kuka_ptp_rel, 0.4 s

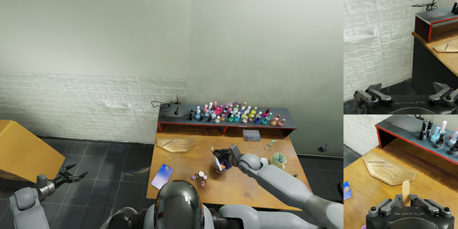R joints -58 -26 11 134 103 -21 0, 413 -239 273, 59 38 -71, 54 -84 0, 14. L joints 135 -39 -113 -91 -41 24 75, 307 589 284, 73 -39 -57, -47 -88 0, 102. Camera -69 2 1272, 62 2 -78, 0 -100 -3

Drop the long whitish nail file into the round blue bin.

R: PTP_REL {A1 9.13, A2 -1.36, A3 -22.06, A4 -5.63, A5 -12.39, A6 24.19, A7 -15.41}
R: GRIP(0.0)
